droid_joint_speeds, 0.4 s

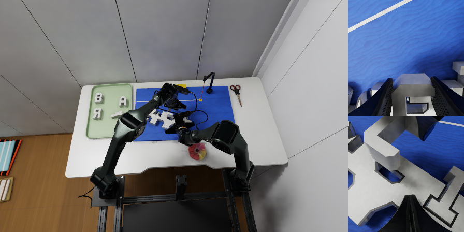R joints 55 117 -49 76 -32 -41, 324 -33 52, 71 16 -69, 23 -97 2, 0. L joints -39 136 -116 5 63 -17, 411 -16 85, 19 -8 -98, -42 -91 -1, 38. Camera -169 14 1057, 47 -3 -88, -6 -100 0

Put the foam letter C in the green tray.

[0.03, -0.14, -0.01, 0.13, -0.09, -0.10, 1.00, 0.15, -0.33, 0.59, 0.01, -0.26, -0.07, 0.82]
